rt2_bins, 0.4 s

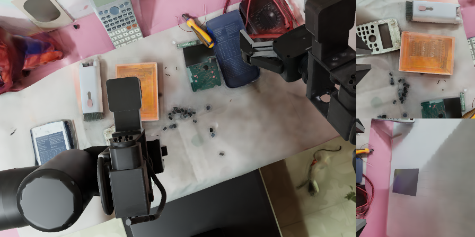R 364 -234 224, 82 10 -56, 14 -99 3, 107. L 229 35 124, 17 -4 -98, -20 -98 1, 14. Camera 219 -35 765, 6 -1 -100, -31 -95 -1

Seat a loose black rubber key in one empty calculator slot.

0 128 128 128 128 128 128 0 119 115 123 132 144 127 224
